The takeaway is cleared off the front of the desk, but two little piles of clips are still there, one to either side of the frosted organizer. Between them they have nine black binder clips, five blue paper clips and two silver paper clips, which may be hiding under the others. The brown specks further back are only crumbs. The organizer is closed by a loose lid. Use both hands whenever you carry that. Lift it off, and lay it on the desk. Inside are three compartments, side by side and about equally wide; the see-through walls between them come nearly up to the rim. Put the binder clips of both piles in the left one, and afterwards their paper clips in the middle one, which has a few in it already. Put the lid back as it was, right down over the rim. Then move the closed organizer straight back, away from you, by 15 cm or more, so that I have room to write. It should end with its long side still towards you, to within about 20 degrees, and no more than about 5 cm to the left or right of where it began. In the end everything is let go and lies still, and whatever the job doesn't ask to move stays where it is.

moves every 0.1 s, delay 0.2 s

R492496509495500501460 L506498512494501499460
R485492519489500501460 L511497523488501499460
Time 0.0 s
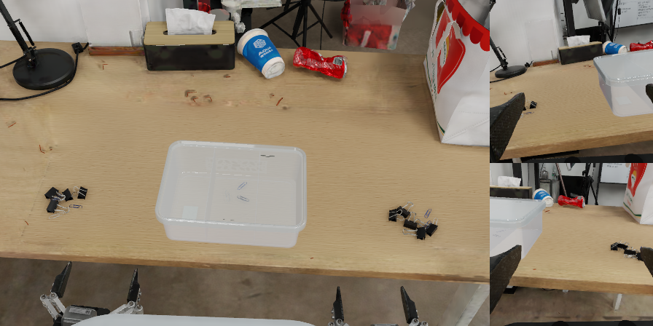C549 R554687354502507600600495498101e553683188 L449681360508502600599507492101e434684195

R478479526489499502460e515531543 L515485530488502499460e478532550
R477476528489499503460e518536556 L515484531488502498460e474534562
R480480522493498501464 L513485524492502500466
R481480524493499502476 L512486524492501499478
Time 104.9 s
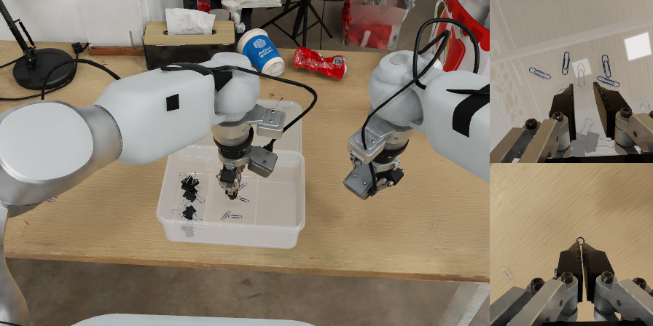C549 R560693400505599515428493569006e598591314 L499702409499599511476510404018e444597336

R487496500501500500494 L499464497
R477492501502500501494 L486475499500500499500
R468490501503500501494 L473486499
R464489502 L468491500499501500500
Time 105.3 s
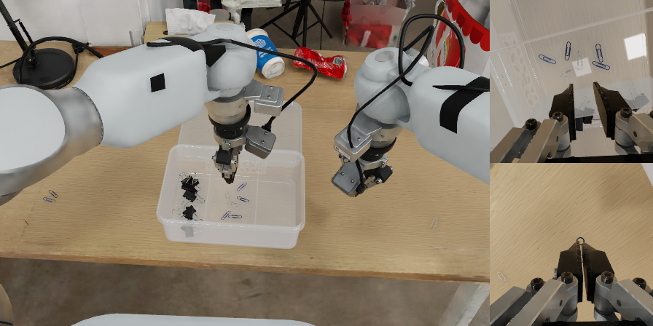C549 R555691400505599516428492569006e595589316 L497690408500599510476510404018e439592335

R465492501502499500494 L468494500
R465494502503500500494 L467497500499501500500
R466495502 L466499500e477502496
R464497501502499500494 L467499501e478503495
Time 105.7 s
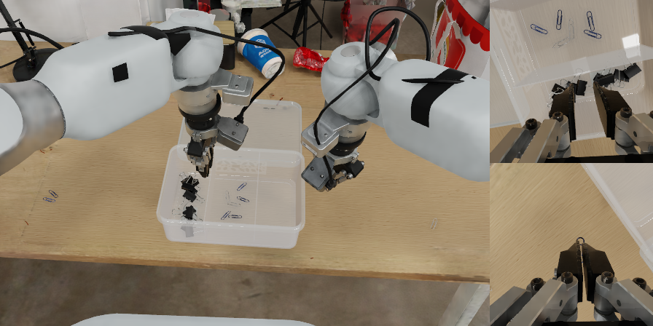C549 R541688401504598519428490569006e590587318 L484687409501600509475509404018e430589333

R464498502503500500494 L469500499498501499500
R465501501502500501494 L469500499
R465501501502499501494 L466501501
R464501502503500501494 L464501501
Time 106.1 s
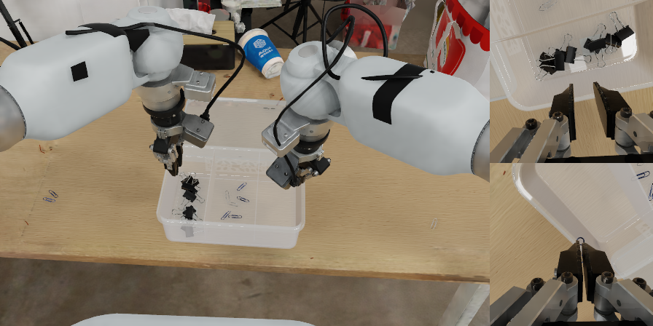C549 R527686402504597523428487568006e582586322 L470687410501600507474507404018e421590331

R465500502 L466500501499500500500
R465501501502500500494 L468502501
R465500503e480512509 L466505502
R465501502502500501494e482514509 L465508501499500501500
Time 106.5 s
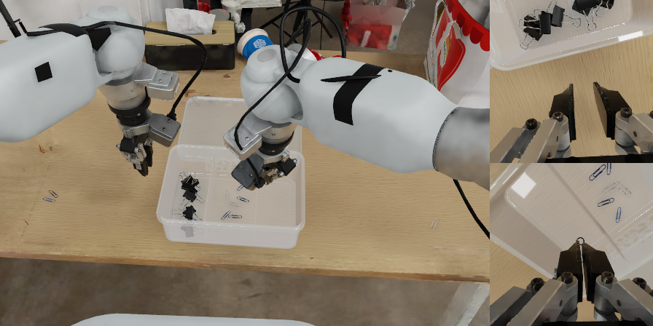C549 R513686403503596526428484567006e574587325 L457687410501600506474506404018e414590329

R470512504502500502494 L466509501
R477521506503500501494 L466510501
R481525506 L466510501499500500500
R491529507e491526509 L467510501e494504498
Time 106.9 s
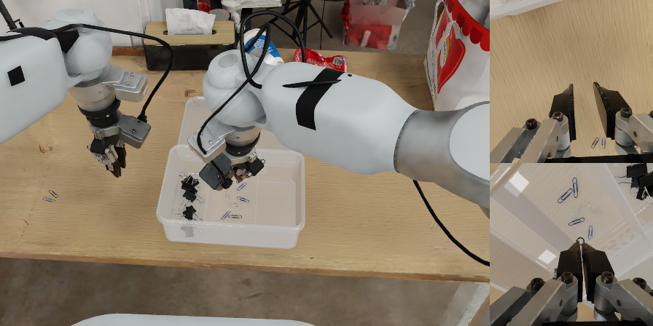C549 R500688405502596529428481567006e567591329 L443690411500600505474505404018e409592327

R499532509e497531508 L466510501499500500500e495504498
R502533507500501500494 L465509501
R501528507 L466509502499499500500
R501525506 L465510501
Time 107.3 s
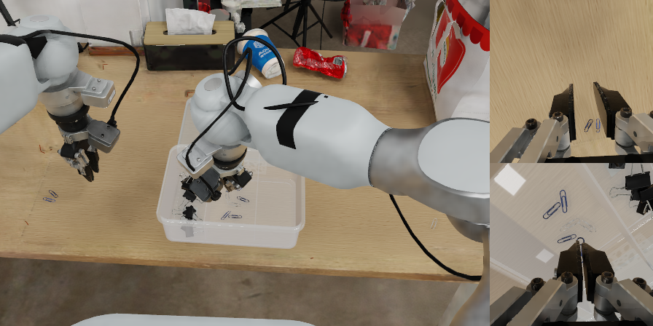C549 R497699408502595531428480566006e563600332 L429694412500600504473504404018e406594326

R502523505e500523503 L465509501499500500500
R502514503500500500514e503519502 L465509501
R499506499499501501512 L465510502
R501501501500501500510 L468509501499499500500
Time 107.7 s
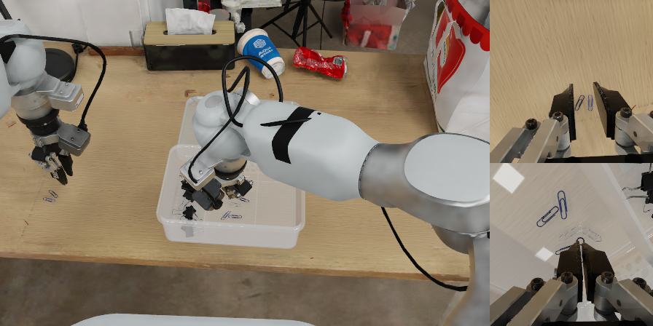C549 R497707410503595531427480566007e562607333 L416698413500600502473502404018e403598326

R501487498 L472508501
R501472493 L475507502
R499466494e512489497 L479506501499500500500
R503467494500499500500e513490497 L488503501e506503504
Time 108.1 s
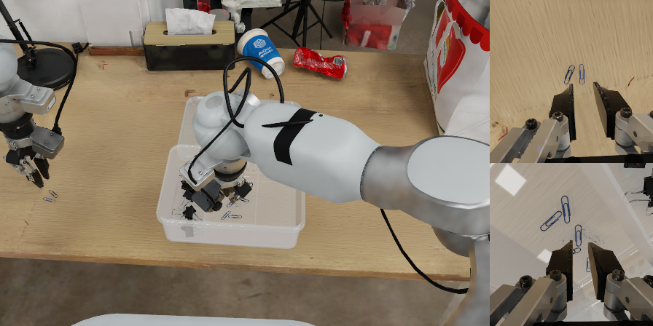C549 R497705408503595531428481567017e563607333 L404701413500600501473501404018e402603327

R504468491499498500500 L498501502
R506467493 L500499502
R518477496500498499500 L501497502
R531489498500497498500 L502498502
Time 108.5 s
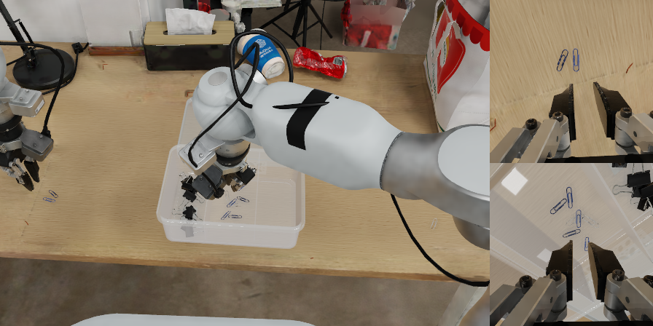C549 R498692405503595530427482566017e568602331 L399703413500600500474500403018e403605328

R537495500 L502498502
R536498500499498498500 L502498501
R537500500499497498500 L501499501
R538501501499498498500 Le504494501
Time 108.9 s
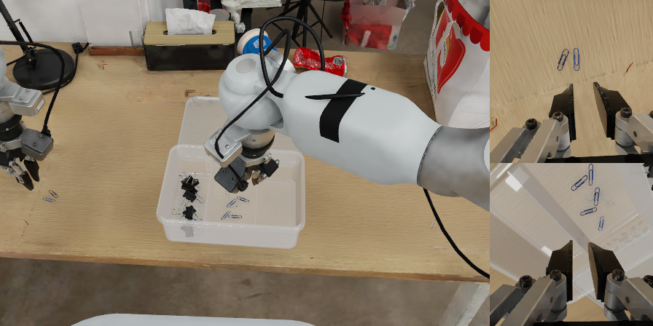C549 R509687404503595530424483563017e577598328 L399703414500600500474500404018e403605328

R538501501499498498500e521491490 Le505494502
R538501501499498498500e520490489 L497499499
R539500501500498498500
R539501501500498498500
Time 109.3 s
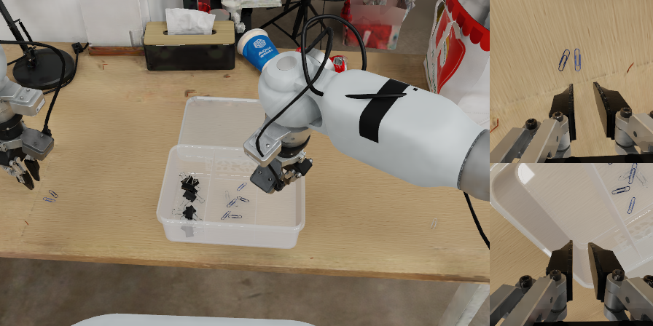C549 R523687403504596528422486560017e585596324 L399703414500600500473500404018e404604328

R538502500499498498500
R537503501499498498500
R537505501499498498500
R538508501499498498500
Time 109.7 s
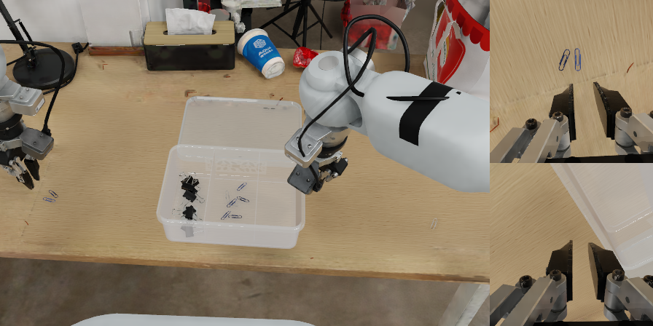C549 R538687403506596527419488558017e594595319 L399703414500600500474500404018e404603328

R537509501
R537510500499499498500
R537511499499498498500e514501490 Le505495502
R536511500499498498500 Le506495502
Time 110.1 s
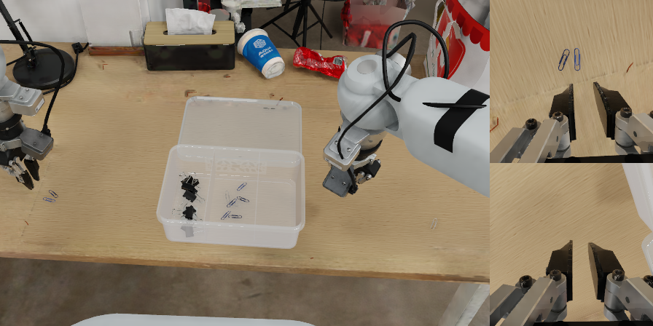C549 R552689403507596527417491555017e600596315 L399703414500600500474500404018e405603328

R538510501499498498500 L496500500
R538510501499498498500
R539511501499499498500
R538512500499499498500
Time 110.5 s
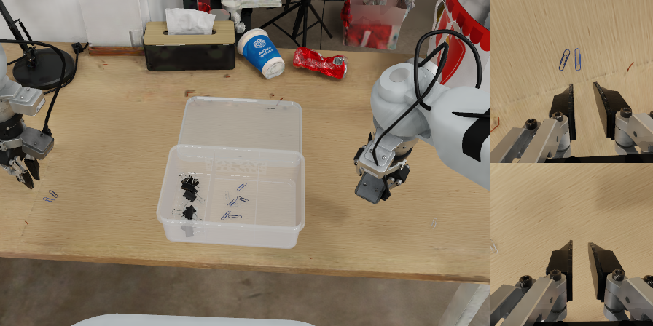C549 R566693403508596526415493552017e606597311 L400702414500600500473500404018e406602329

R539512500499499498500
R538512500499499498500
R537512500499498498500e512512492
R534511500e511512493
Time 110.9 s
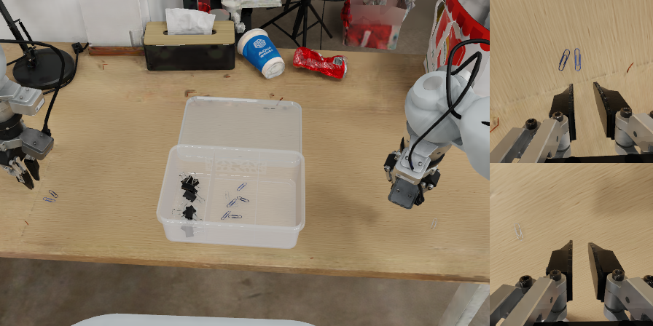C549 R580696403509596525413496549017e610599307 L399703414500600500474500404018e406602329

R528510500499500499500 Le504495501
R522507500 Le504495501
R518507500499499499500 L497498500
R518506499
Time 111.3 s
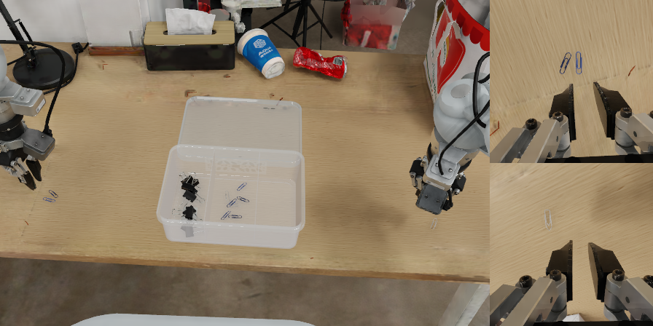C549 R592700402511596524412498547017e614602304 L400703414501600500474500404018e407602329

R515505499
R513505499
R511505499
R511505499500500499500
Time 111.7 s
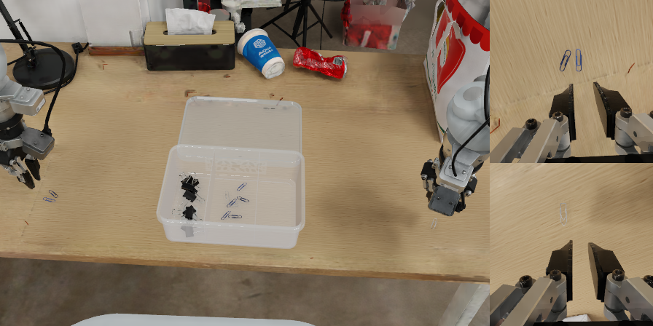C549 R597701402511597524411499546017e615603303 L400703414500600500473500404018e407601329

R511505499
R510505499499500499500
R508504499e498497501
R505502500 Le504496501
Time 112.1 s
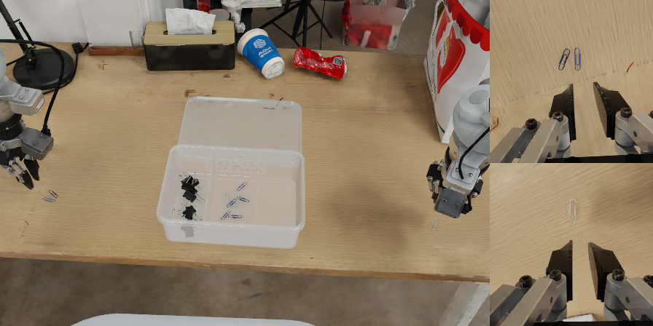C549 R600702402511596524411499545017e615603303 L399703414500600500474500404018e407601329

Le504496501
L497500499
hold
hold
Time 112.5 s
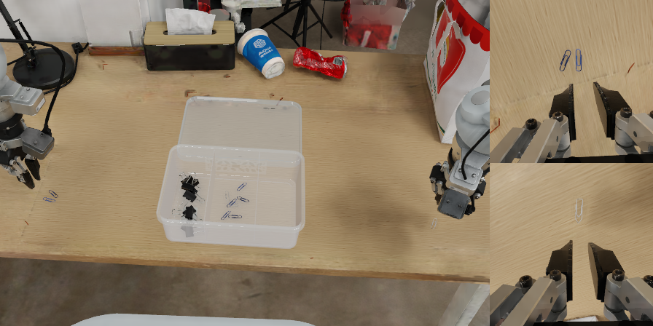C549 R601702402512597523411500545017e615602303 L400703414500600500473500404018e408601329

hold
hold
hold
hold
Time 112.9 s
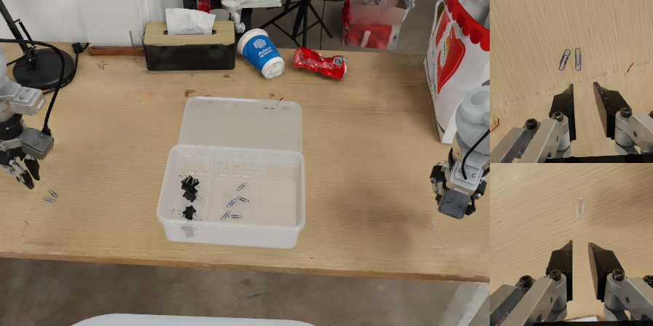C549 R601703402512597523411500545017e615602303 L399703414500600500474500404018e408601329

hold
R498509496 L504508500
R496517493 L508517501
R497524490 L508523499
R499525492499501500500 L506525498
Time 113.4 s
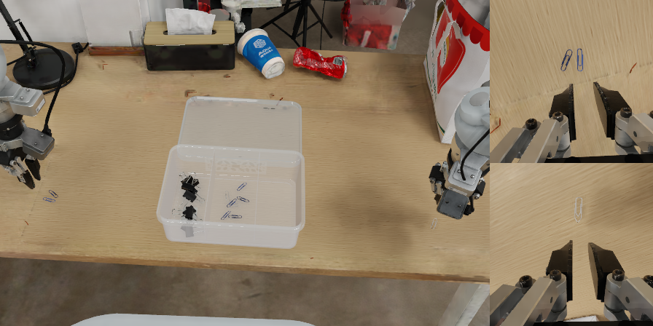C549 R601704402512596524411500546017e615603303 L400704414500600501474501404018e409601330

R500521494 L503521498
R500518496 L501518499
R499513498 L499512500
R500509498 L499509500
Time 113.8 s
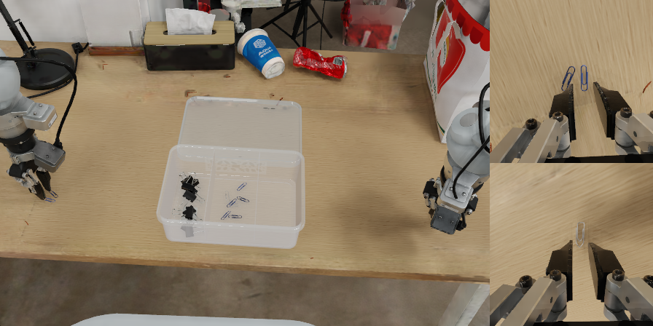C549 R600712400512596523412500547017e615605304 L403712414501600500473500404018e410605331

R501506499 L500505500
R501505499 L500506499
R501505499500500500482 L500505499500501500483
R501505498500500500482 L500505499500501500482
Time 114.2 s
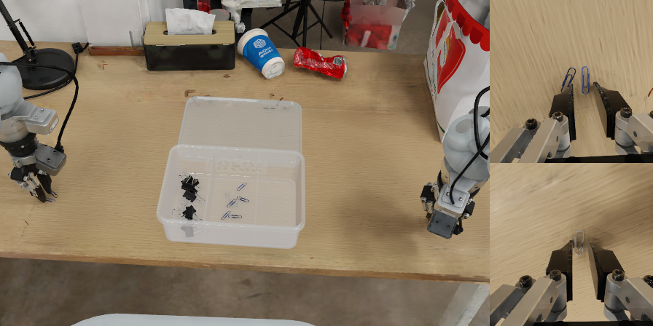C549 R600714400512596524411500546017e615607304 L402714414500600500474500404018e410606331

R502505497499500499490 L500505498499500500490
R502504497499500499494e498497501 L500504498499500500495
R502504497499500500494 L500505497499500501495
R502504497499500500494 L500505497500500501495
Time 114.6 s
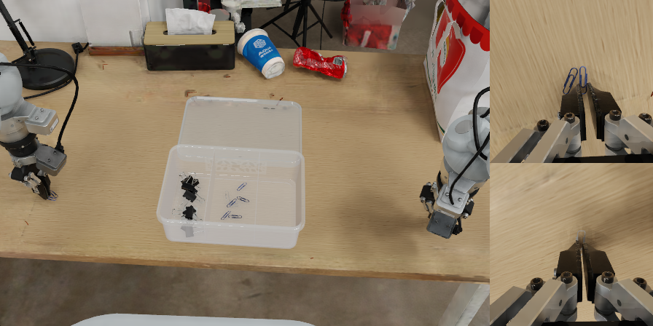C549 R599714400512596524411499546006e615607304 L402714415501600501473501404006e410607331

R502497496 L500497498
R502489496 L500489497
R501475498 L499475498
R500465500 L498465500
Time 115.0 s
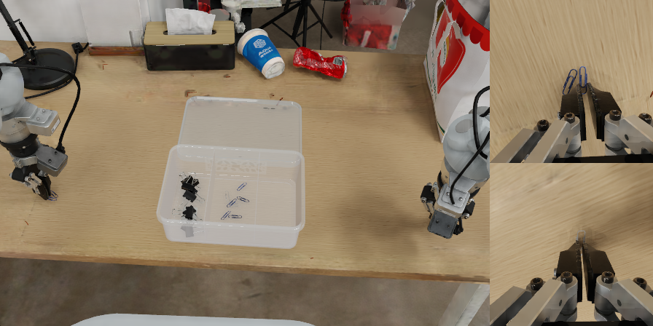C549 R600714400512597523411500546006e615605304 L403714414500600501473501404006e410605331

R499476502 L499477501
R499491501 L499492501
R500501498 L499502498
R500501498 L499502498
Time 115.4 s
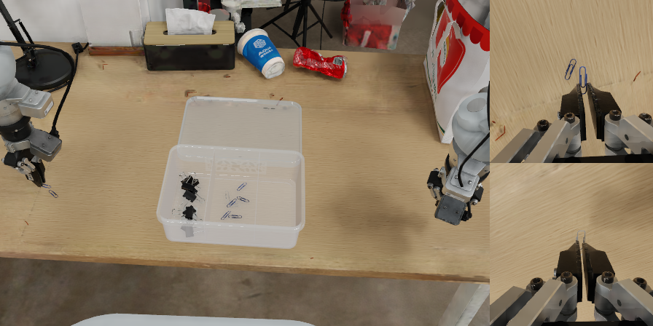C549 R600704400512596523411500546006e615601302 L403704414500600501473501404006e409599329

L499502499
L499502499
L499501499
hold
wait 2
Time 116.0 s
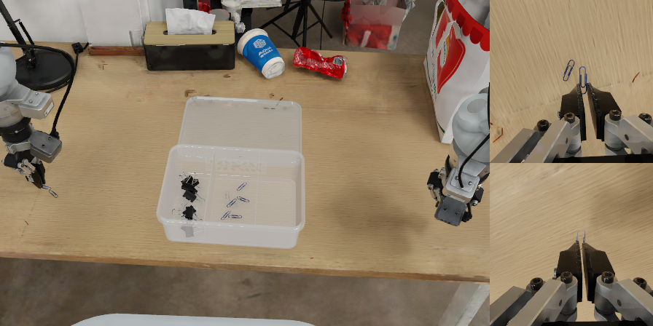C549 R600704399512597523411500546006e616601302 L403704414500600501473501404006e409599329

hold
R499500500500501500494 L514495499
R497499500 L528491498500501500496
R496499501501501501494 L532489499
R495498501501502501494 L533489499501503500496
R494498500501503501494 L535488498
R494498501501503501494 L537487498501503500496
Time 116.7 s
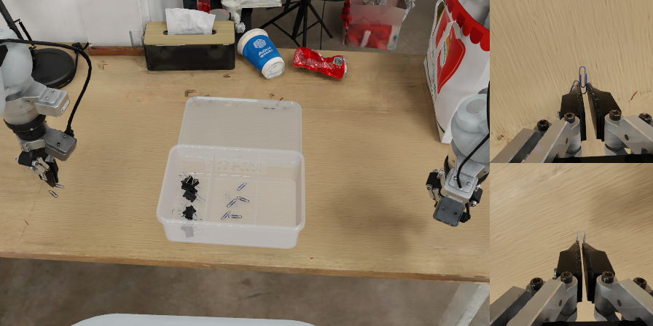C549 R599704399512597523412499548006e616601302 L411702413500600501473501404006e411594329

R493497501501503502494 L537487498501503499496
R493496501500503502494 L538487498
R493496501500503501494 L537488498502502500496
R493495503501504501494 L537488498502503500496
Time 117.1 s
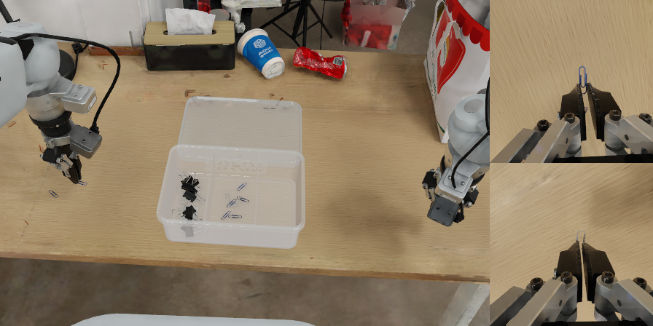C549 R597704399511597523414497551006e616601302 L424697411500600502471502404006e414588328

R491495502502504502494 L537487497e506490498
R490496501501503502494 L536487498e507493499
R491496500501504502494 L538488498501502499496
R491495502501505501494 L538488498502503500496
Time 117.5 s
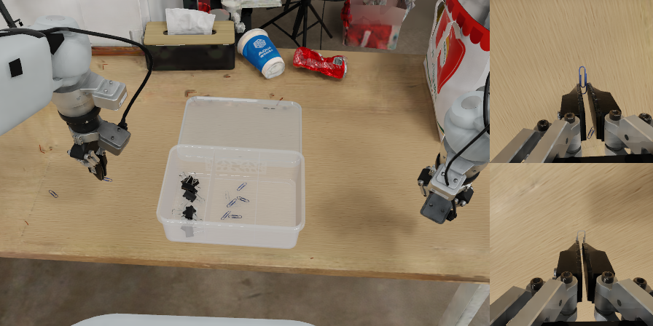C549 R594703399510597524417495556006e615601302 L438693410500600504469503405006e417583327

R489495501501504502494 L536488498502503500496
R488495502501504502494 L537490498
R489495501501505502494 L538493498501502500496
R489495501501505502494 L538495498e509501503
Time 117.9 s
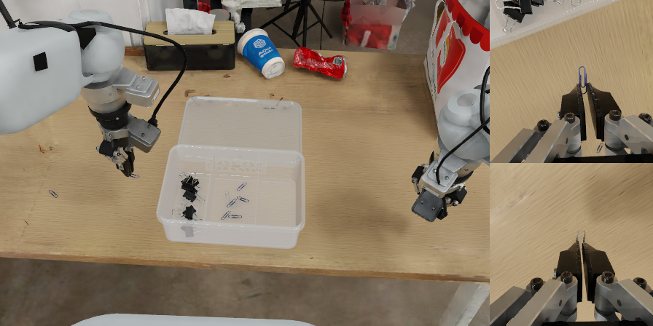C549 R591702399509597524421492561006e615601303 L451688409500600505467505406006e422580327

R488495501501504502494 L537496498501503500496e507503504
R487495501501505502494 L540499497501503499496
R487495501501505502494 L539501496
R487495502502505502494 L538501496501502500496
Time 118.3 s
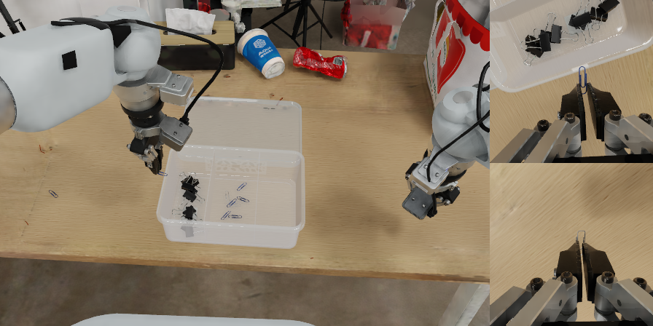C549 R587701399508597524426489567006e615601303 L465686408500600507465506407006e426580328

R487495501502505503494 L538500497e511507506
R486495500501505503494 L537500496501502499496e509509506
R487494501501506502494 L540500496501502498496
R487494501501506502494 L539500497501502500496
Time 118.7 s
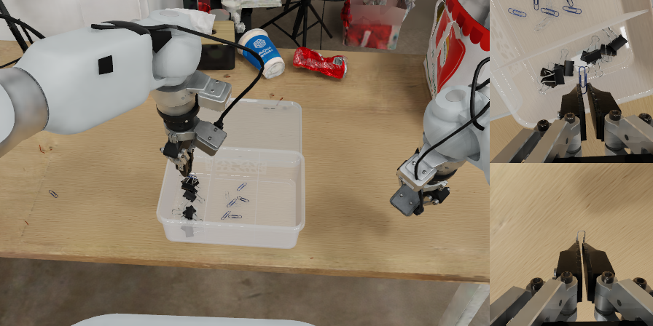C549 R582699399507596526432485572006e614600303 L479686406499600508463508407006e432581329

R485494501501505503494 L539500497
R485494501501506503494 L532512500501502500496e511518509
R484494501502507503494 L526523502501502500496e506526511
R485495501502506503494 L523526497500502498496
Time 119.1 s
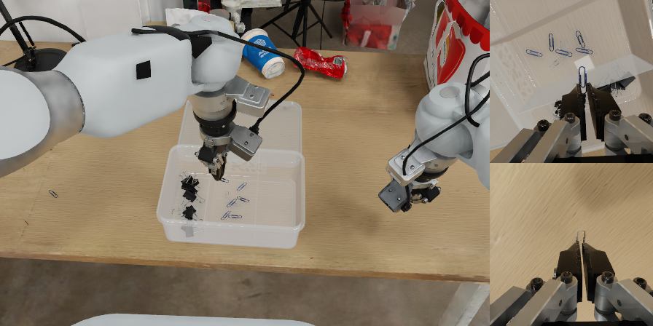C549 R577698400505596526439482577006e614600304 L493686405500599510461509408006e439583331

R485495500501506503494 L513528500
R483494500501507503494 L505532502
R484495500501505502494 L502532500e499527508
R483494500501507503494 L501530501e497529507
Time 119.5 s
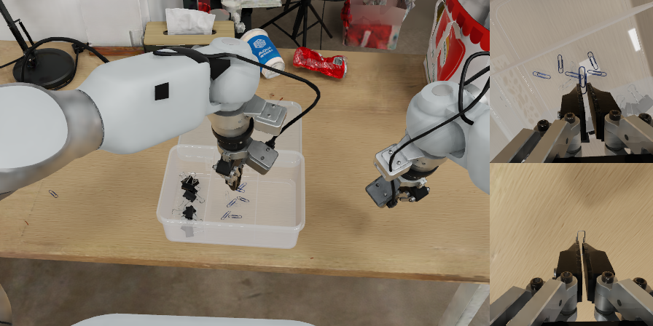C549 R572696400504596528448478583006e613600304 L500696405501599511460511409006e440591334

R480493500502509504494 L503529501
R476492500502510505494e498505504 L502520501499500500514
R475493500502510505494e497506505 L501507500500500500514
R476494500501509505494 L502485500501500500511e493500499
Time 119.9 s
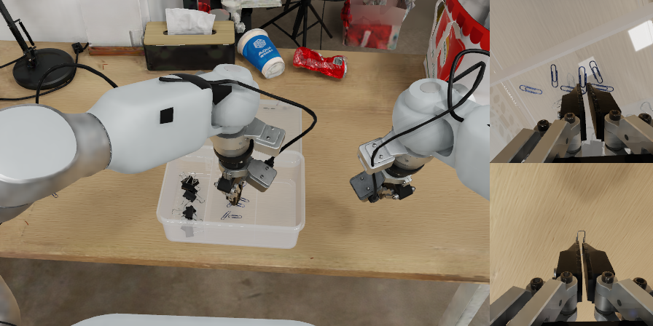C549 R565693400503595530460474588006e612600305 L500708406501599511459510409006e440600337

R477495499501508504494 L501469498e489492497
R483496500501507503494 L505468498
R479495499502508504494 L501467499500502499500
R475493500502512505494 L497465497
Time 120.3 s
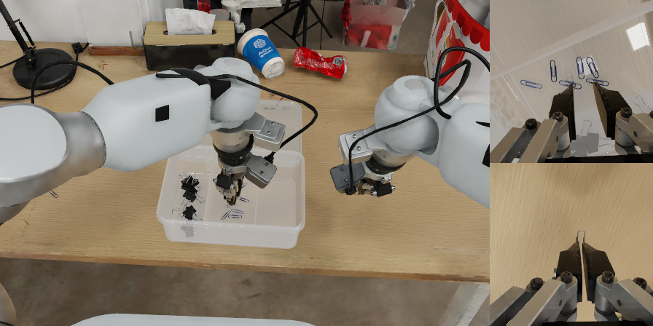C549 R557691401501595532474470592006e611601307 L500702405500599511460510409018e438600337

R472493498502511505494 L497464499500502500500
R472494499502511505494 L486475501500503501500
R472495499502512506494 L473486503500504501500
R473496499502510505494 L468491504e478498495
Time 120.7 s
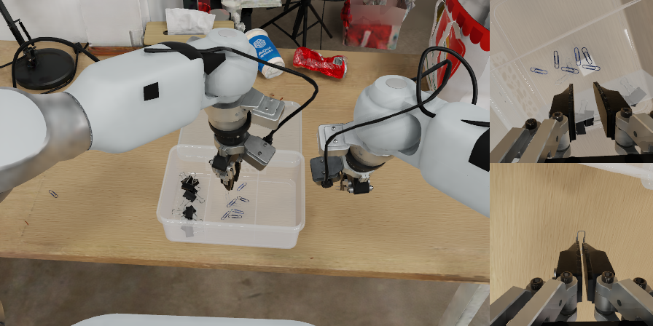C549 R548688401501594535491465593006e608600309 L498690404500600510457509410018e435593335

R481495501502510502494 L468495504500502501500e478500496
R483495502503512502494 L469498503500504500500
R483496502503512502494e461456502 L468500503499503501500
R482498500502511502494 L466500504499502501500
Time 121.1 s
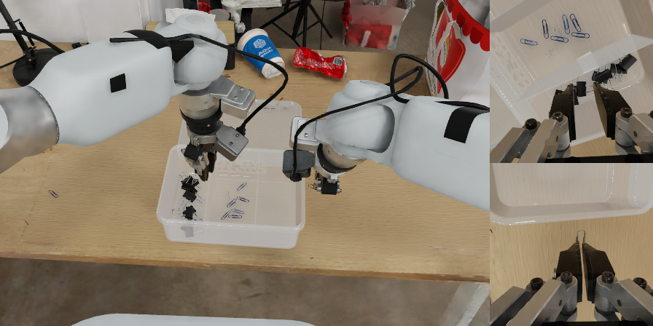C549 R536687401497593537511463592006e598586312 L485687407500600510454508412018e428592333

R480498501502512503494 L466499505500503501500
R479499500502511503494e468480502 L464498506
R479499500503511503494 L466499504500503501500
R477499501503512504494 L465500504500504501500
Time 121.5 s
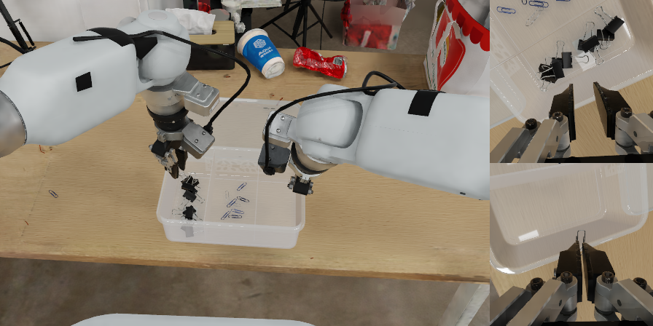C549 R526686401498592540529462588006e585574314 L471687408499600509450507414018e420592331

R477500499502511504494e474491503 L466500504e491495495
R475499499502511504494e474492504 L466501505500502501500e493495495
R477498501502512504494 L464503506500503502500
R476498501502511504494 L465505506
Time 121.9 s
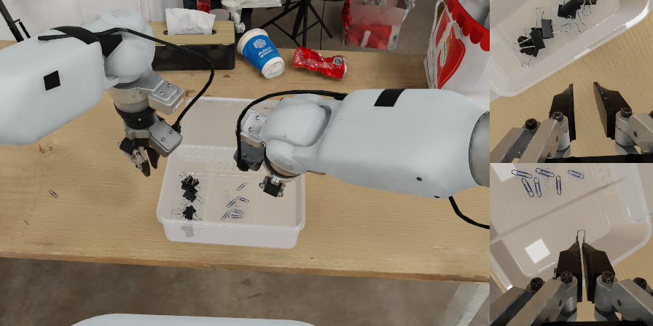C549 R517686402499590543547462580006e575570316 L458688410499600508446506416018e414592329

R474500501502511505494e474497504 L466508505499502501500
R473503501502511505494e471498504 L465511505499503501500
R478502504503511504494 L466511504499502501500
R484510507502512505494 L466511504500502501500
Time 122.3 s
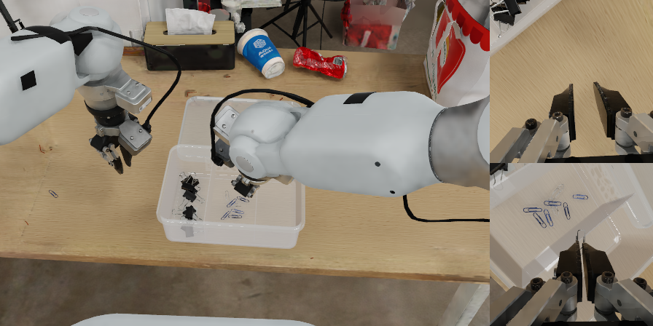C549 R507686402501589546563464569006e567570318 L445690413497600508443505418018e411592328

R487518509502512505494 L465511505500502501500
R491521509502511504494 L466511504499502501500e497504500
R494525510501507503494e500529516 L466511505499502501500e499504501
R498528512500504502494e505534517 L464511505500502502500
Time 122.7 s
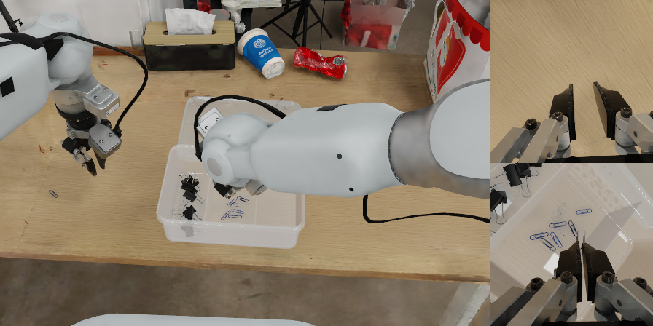C549 R501691405503587549576466555006e560574322 L431694414496600507440503420018e407596328

R501529511499504502494 L467510505500502502500
R500525511 L466511504500502501500
R500524511 L465511505500503501500
R501521509e503525509 L467510503
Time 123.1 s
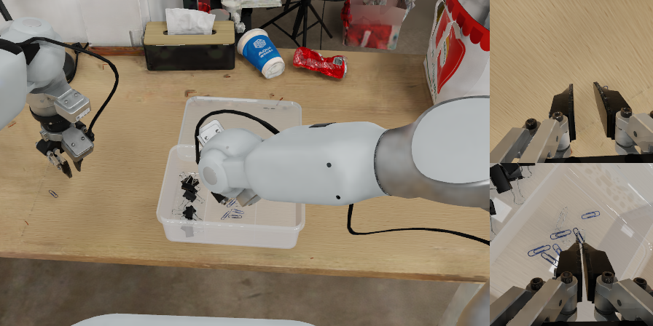C549 R500701409503587549580468550006e560585327 L419698417495600507437502423018e406598328

R502512505500500500514e507519506 L470510504499501501500
R499504501500501501512 L468510505499502501500
R499488496500500500510 L479507503
R498476489 L492502501
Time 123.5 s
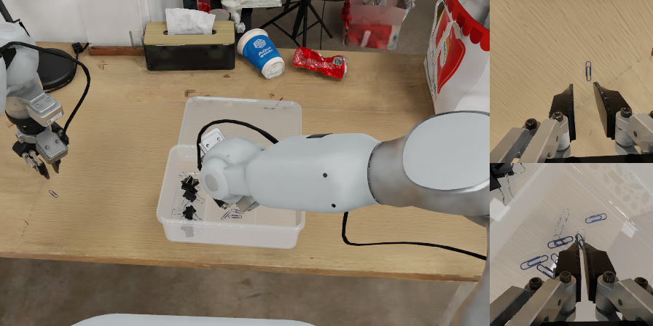C549 R501707412504587550580468550011e561591330 L406702419494600506434501425018e406603328

R499466487501500501500e515483492
R499464486e517484491
R498473487500501501500
R504473496501504504507
